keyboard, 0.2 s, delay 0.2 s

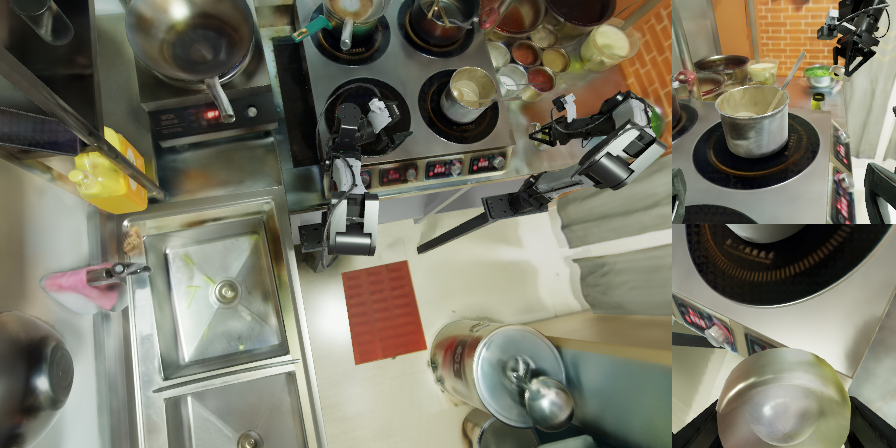R 717 948 529, -58 78 25, 74 38 55, 57. L 257 854 497, 91 7 41, 41 2 -91, 90. Camera 1415, 10 97 23, 100 -10 0

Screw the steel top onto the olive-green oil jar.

R> d37 f24 w22 k6 e7 l6 x6 L> f1 s1
